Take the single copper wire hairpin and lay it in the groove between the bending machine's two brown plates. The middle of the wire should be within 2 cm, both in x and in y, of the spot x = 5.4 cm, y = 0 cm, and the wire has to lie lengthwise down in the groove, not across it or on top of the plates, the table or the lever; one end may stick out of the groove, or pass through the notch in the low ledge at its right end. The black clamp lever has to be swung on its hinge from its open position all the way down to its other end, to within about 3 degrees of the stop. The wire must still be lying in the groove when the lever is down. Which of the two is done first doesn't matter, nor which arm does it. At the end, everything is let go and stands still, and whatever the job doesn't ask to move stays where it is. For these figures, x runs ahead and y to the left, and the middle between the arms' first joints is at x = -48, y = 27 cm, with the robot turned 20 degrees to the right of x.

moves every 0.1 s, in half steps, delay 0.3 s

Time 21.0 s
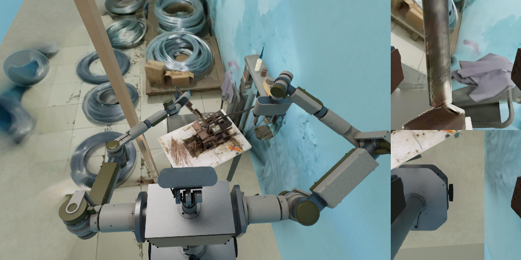C557 R586726406500600502600500504084 L481783504513545588572434523083

L499504519499500488500
L499506537500498475500
L496508542501496471500
L496508542503496470500
L505502530502498475500
L505496521500498477500
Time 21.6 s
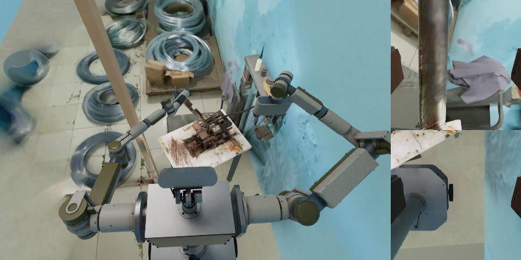C557 R586726406500600502600500504084 L481784508517543589565428523083

L508484508502500491500
L508480498502502508500
L511470493503506514500
L510466491503508514500
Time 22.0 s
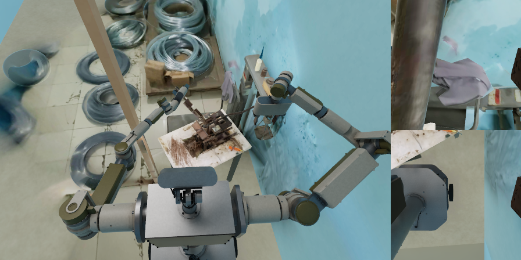C557 R586726406500600502600500504084 L482784515524538589548415523083

L514458488504508516500
L521452484503510520500
L528446481503514522500
L531442476505516519500
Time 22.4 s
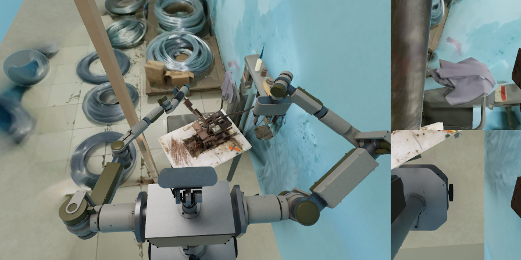C557 R586726406500600502600500504084 L482780513523540589557421521085

L536444470503518520500
L539446465503518522500
L542446461505520519500
L544450456503522520500
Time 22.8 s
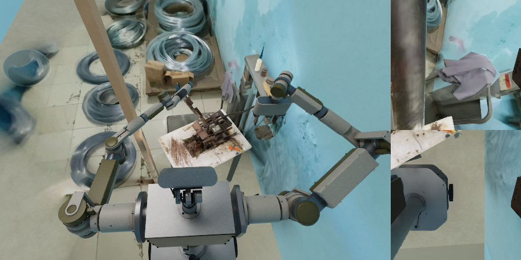C557 R586726406500600502600500504084 L486769509524542588573432512085

L547454451503524520500
L550454446505526519500
L551458442505528519500
L554462437505530521500
